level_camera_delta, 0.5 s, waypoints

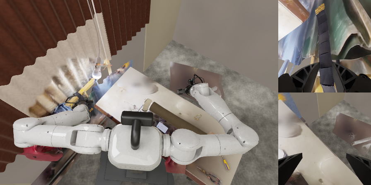R 346 1061 586, -10 84 53, 98 1 18, 89. L -414 1144 546, -26 67 70, -94 0 -35, 32. Camera 1274, 1 88 47, 100 -1 0

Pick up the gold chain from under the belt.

L508477476500500500501
